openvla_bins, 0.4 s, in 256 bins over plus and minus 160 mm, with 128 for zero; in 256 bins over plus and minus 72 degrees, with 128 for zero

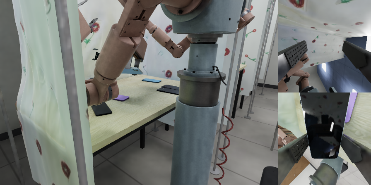R -39 -116 859, -21 95 -23, 39 29 87, 69. L -243 -402 835, 31 -71 63, -38 -70 -60, 82. Camera 315, 0 -95 -30

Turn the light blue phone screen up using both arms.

141 197 218 173 134 110 86 128 128 128 128 128 128 255
